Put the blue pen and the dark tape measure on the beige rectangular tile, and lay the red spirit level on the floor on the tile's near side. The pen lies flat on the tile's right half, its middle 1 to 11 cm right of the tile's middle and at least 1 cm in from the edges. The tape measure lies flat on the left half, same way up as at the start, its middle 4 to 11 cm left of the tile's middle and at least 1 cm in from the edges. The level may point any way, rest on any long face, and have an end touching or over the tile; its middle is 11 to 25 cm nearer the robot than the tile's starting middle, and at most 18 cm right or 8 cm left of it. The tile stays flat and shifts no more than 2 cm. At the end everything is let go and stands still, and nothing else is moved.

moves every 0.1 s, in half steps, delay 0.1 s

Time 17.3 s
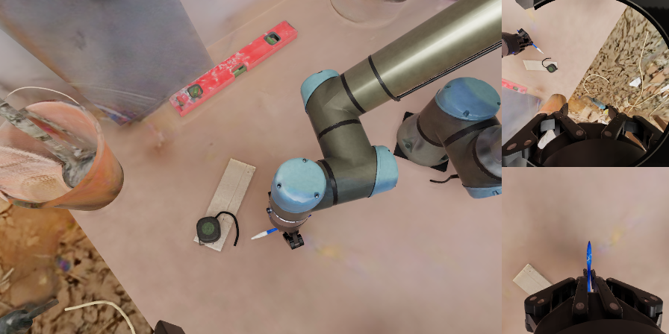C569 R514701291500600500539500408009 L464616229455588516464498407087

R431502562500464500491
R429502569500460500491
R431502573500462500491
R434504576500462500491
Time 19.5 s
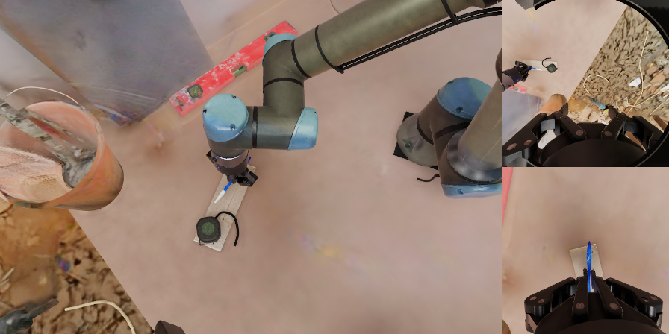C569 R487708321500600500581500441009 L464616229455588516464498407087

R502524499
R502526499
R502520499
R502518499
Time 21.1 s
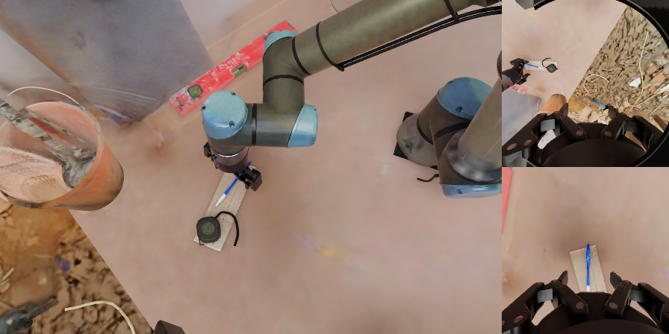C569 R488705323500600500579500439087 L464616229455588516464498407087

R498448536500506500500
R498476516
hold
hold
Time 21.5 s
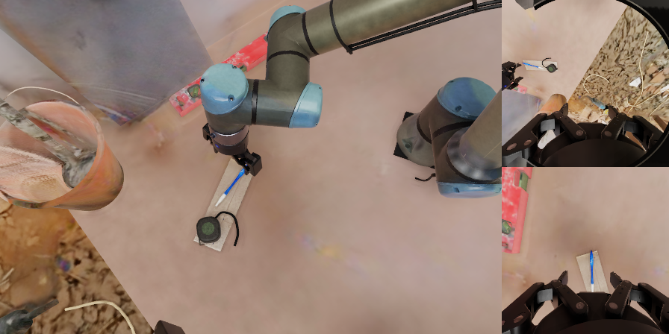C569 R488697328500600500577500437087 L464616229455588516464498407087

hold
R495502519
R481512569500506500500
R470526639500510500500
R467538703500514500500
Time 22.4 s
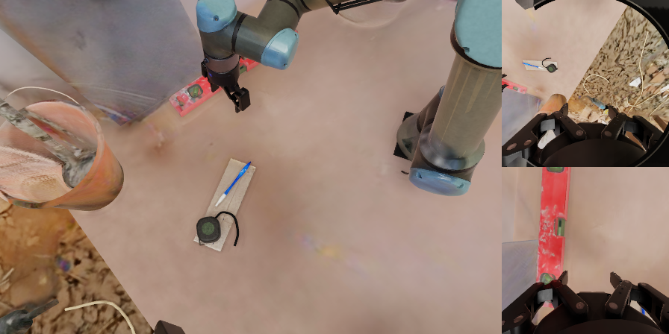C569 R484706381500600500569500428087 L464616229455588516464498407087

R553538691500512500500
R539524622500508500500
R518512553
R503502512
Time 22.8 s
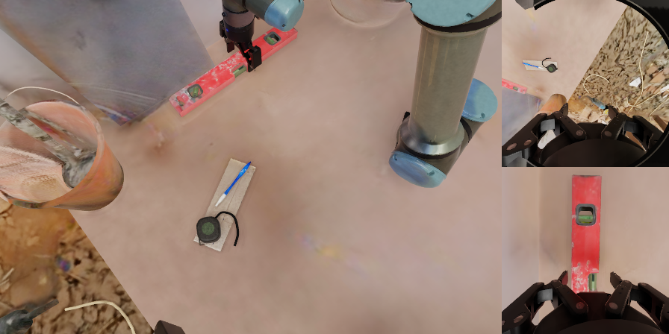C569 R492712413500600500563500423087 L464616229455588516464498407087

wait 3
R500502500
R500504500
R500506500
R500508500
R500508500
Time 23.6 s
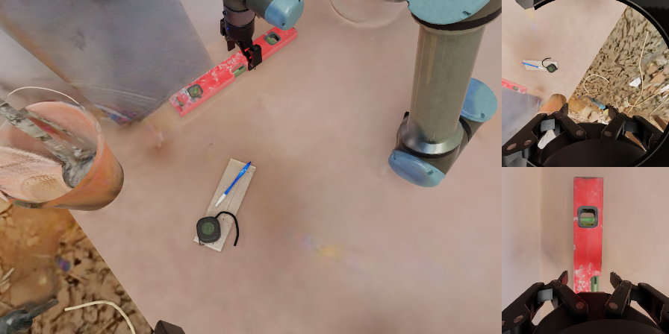C569 R492713414500600500563500423087 L464616229455588516464498407087

R500508500
R500506500
R500506500
R501506502
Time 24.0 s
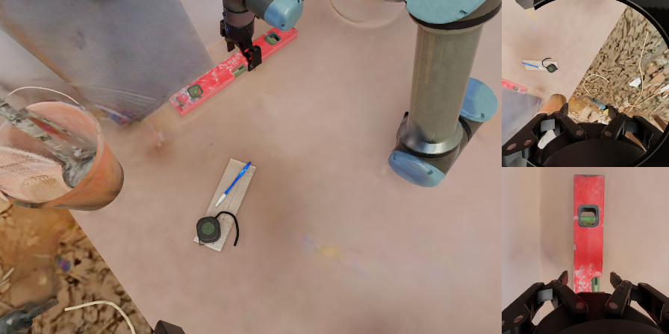C569 R492714414500600500563500423087 L464616229455588516464498407087

R501508502
R501508502
R501508502
R501506502
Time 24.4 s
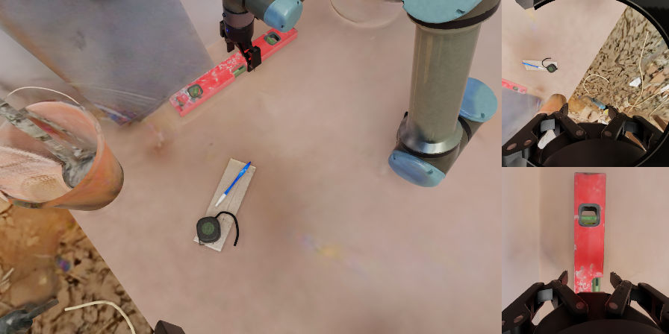C569 R491715414500600500563500423087 L464616229455588516464498407087

R501506502
R501506502
R501508502
R501508502
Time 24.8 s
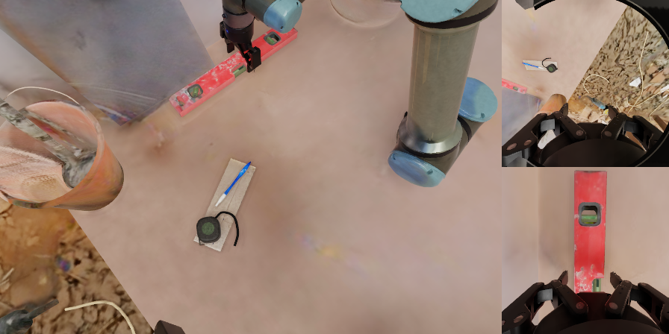C569 R491716414500600500563500423087 L464616229455588516464498407087

R501508502
R501506502
R500504500
hold
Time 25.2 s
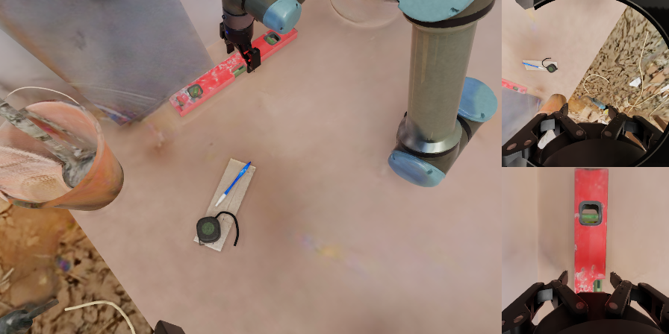C569 R491717414500600500563500423087 L464616229455588516464498407087

hold
hold
R500500500500500500460
R500500500500500500460
R500500500500500500460
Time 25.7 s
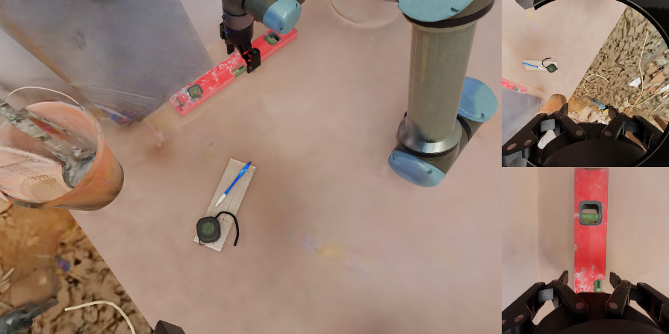C569 R491717414500600500563500423077 L464616229455588516464498407087

R500500500500500500460
R503500501500500500460
R503500501500500500460
R500500500500500500460
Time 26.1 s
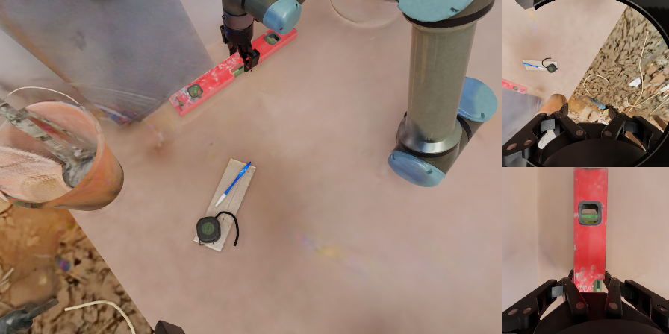C569 R491717414500600500563500423060 L464616229455588516464498407087

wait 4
R507488495
R511474489
R521450472
R524438459
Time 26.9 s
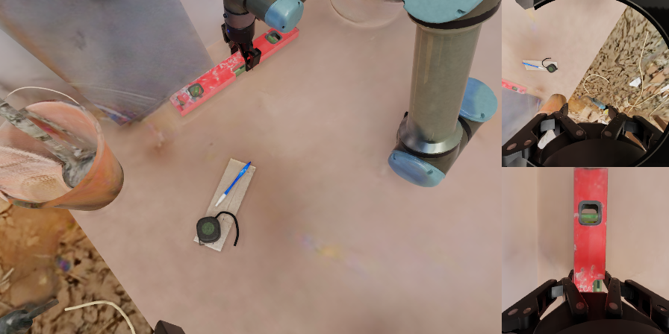C569 R492714413500600500563500423060 L464616229455588516464498407087

R528428449
R529430451
R519454468
R508482488
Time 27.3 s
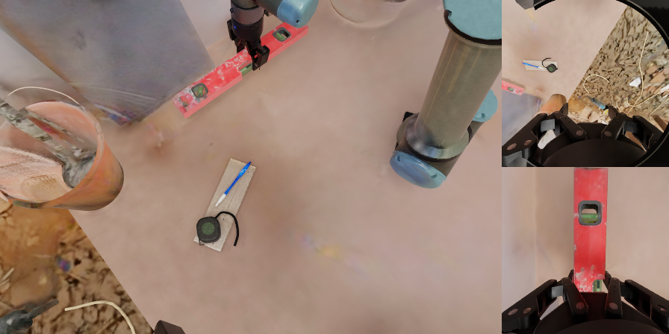C569 R497702405500600500563500423060 L464616229455588516464498407087

hold
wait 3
R501498471500498500490
R508494401500486500490
R529490307500470500490
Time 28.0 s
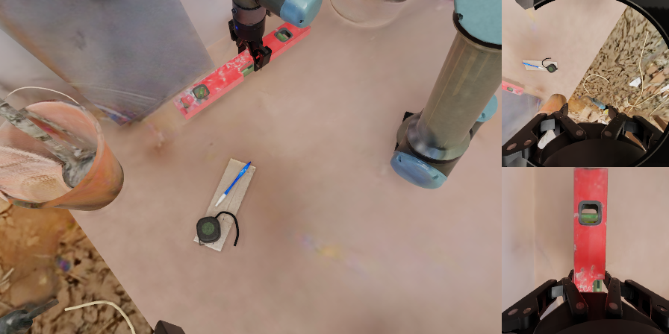C569 R498701401500600500564500423060 L464616229455588516464498407087

R563490239501456502490
R604498212501450502490
R638508226500448500490
R655518267500452500490
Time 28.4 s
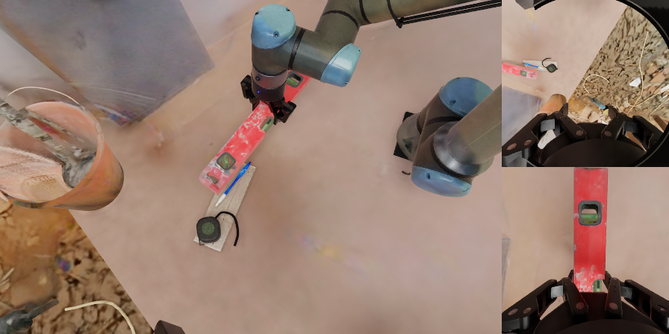C569 R512700354500600500582500443060 L464616229455588516464498407087

R644522328500460500490
R600518399500474500490
R546508459500488500490
R511502491
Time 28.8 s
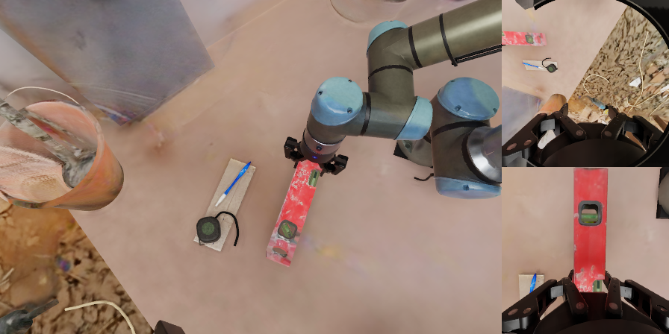C569 R534703325500600500593500464060 L464616229455588516464498407087

hold
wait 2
R500508500
R500516500
R500524500
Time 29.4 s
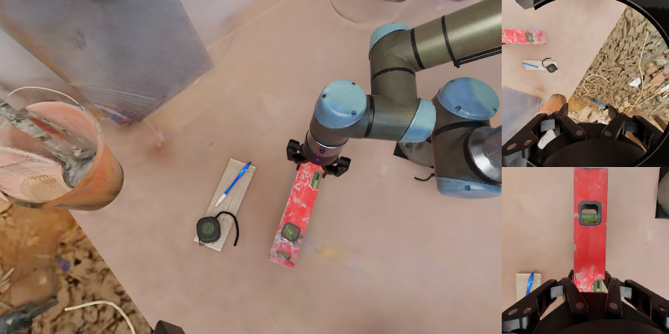C569 R535704325500600500593500464060 L464616229455588516464498407087

R500524500
R500524500
R500524500
R500524500
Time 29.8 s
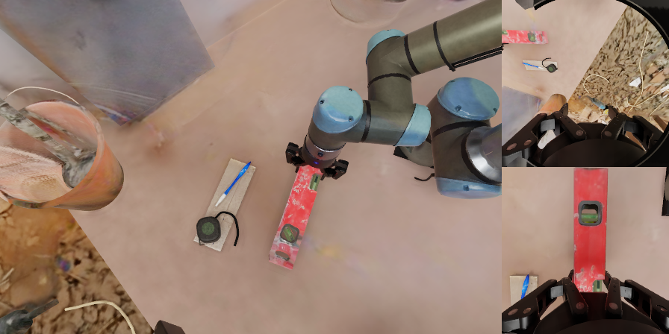C569 R535708325500600500593500464060 L464616229455588516464498407087

R500524500
R500524500
R502524499
R502520499
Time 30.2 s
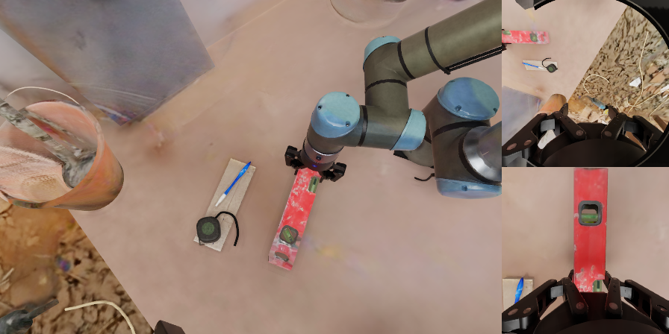C569 R535713325500600500593500464060 L464616229455588516464498407087

R500516500
R500510500
R500506500
R500502500500502500527
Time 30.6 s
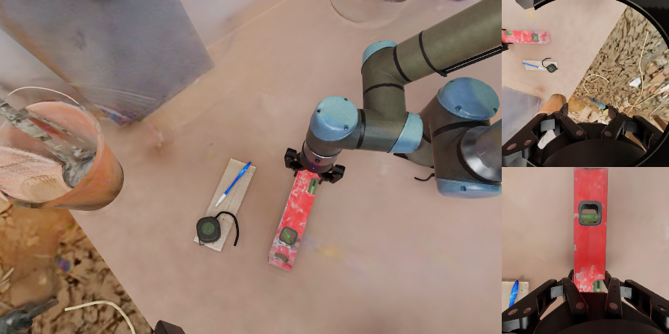C569 R535715325500600500593500464060 L464616229455588516464498407087

R500502500500502500527
R500500500500500500527
R500500500500500500520
R500488500500500500507
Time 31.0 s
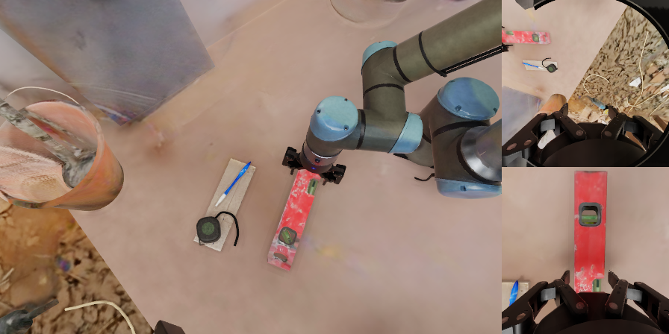C569 R535716325500600500593500464084 L464616229455588516464498407087

R500474500
R498440501
R498416501
R498390501
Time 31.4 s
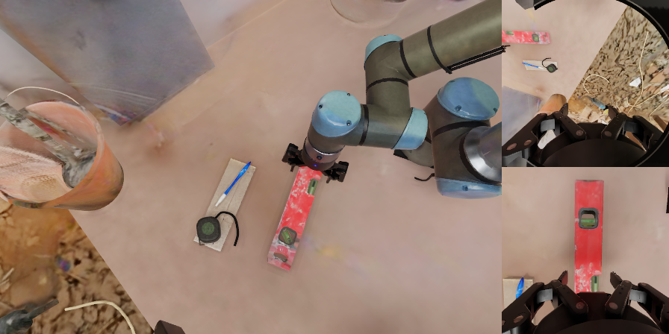C569 R535709325500600500593500464087 L464616229455588516464498407087

R498382501
R498392501
R498408501
R500450500
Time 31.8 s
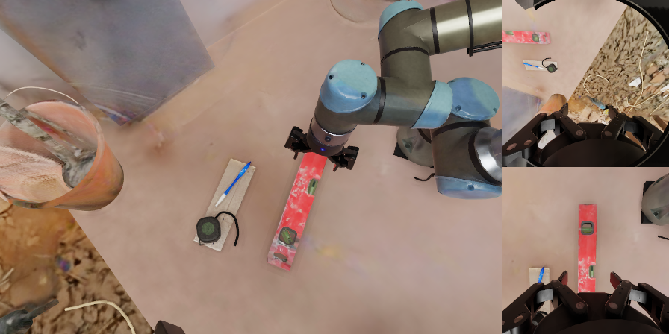C569 R535689325500600500593500464087 L464616229455588516464498407087

R498478501
hold
hold
hold
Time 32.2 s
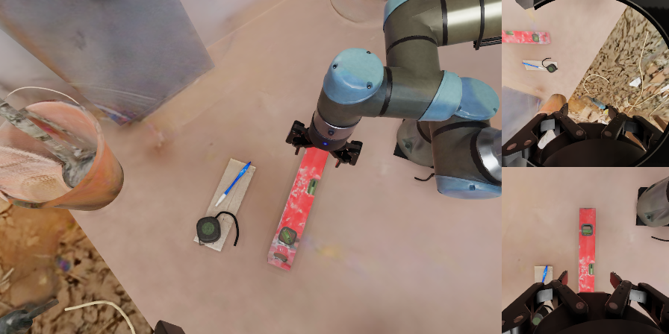C569 R535685325500600500593500464087 L464616229455588516464498407087

hold
hold
hold
hold
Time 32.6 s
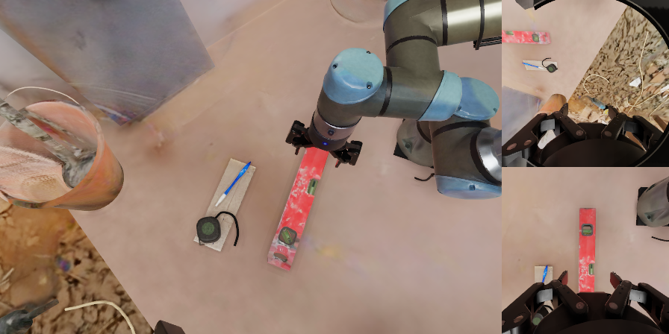C569 R535685325500600500593500464087 L464616229455588516464498407087

hold
hold
hold
hold
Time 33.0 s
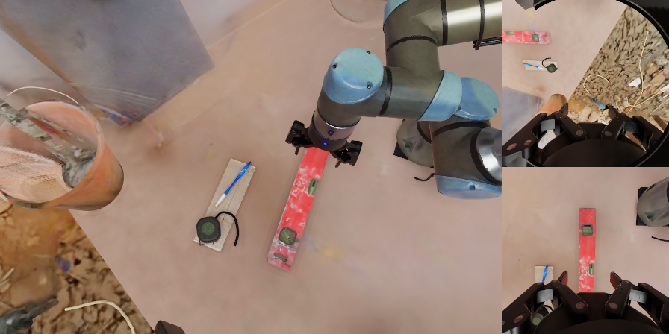C569 R535685325500600500593500464087 L464616229455588516464498407087

hold
hold
hold
hold
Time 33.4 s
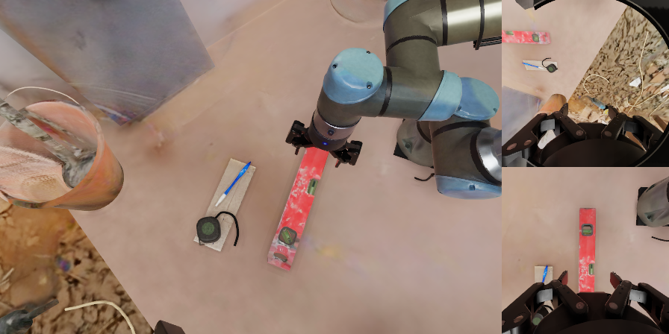C569 R535685325500600500593500464087 L464616229455588516464498407087

done
